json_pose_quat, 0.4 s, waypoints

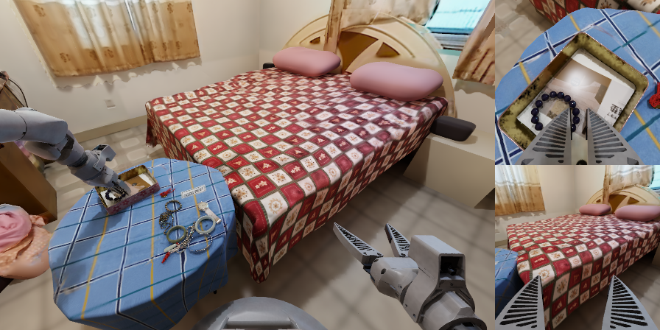R 338 -250 180, 93 2 -36, 0 -100 -4, 119. L 615 541 29, 34 -4 -94, -14 -99 -1, 26. Base. Camera 46 26 613, 79 1 -62, 1 -100 -1
{"right": {"position": [0.338, -0.250, 0.180], "rotation": [0.016, -0.824, 0.009, -0.567], "gripper": 0.119}, "left": {"position": [0.615, 0.541, 0.029], "rotation": [0.009, 0.982, -0.069, 0.174], "gripper": 0.026}, "base": [0.000, 0.000, 0.000]}

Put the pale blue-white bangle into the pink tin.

{"right": {"rotation": [0.016, -0.823, 0.009, -0.568]}, "left": {"position": [0.611, 0.536, 0.069], "rotation": [0.016, 0.982, -0.084, 0.166], "gripper": 0.027}}
